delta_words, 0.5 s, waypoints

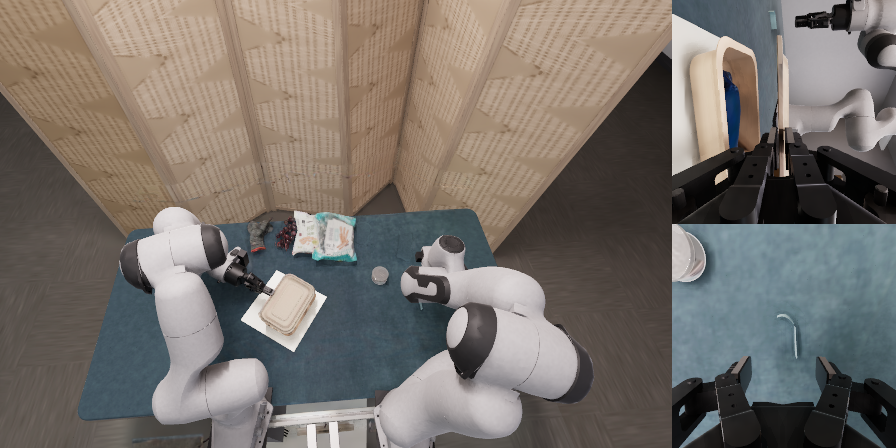R 311 1123 476, -3 100 -2, 100 3 0, 57. L -223 1121 484, 90 13 -41, 11 -99 -6, 7. Camera 1223, 1 82 57, 100 -1 0

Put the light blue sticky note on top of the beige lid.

R right 17 down 5 away 5 tipaway 1 ccw 2 tipright 2 open 1 L right 4 down 7 away 2 tipleft 1 close 7
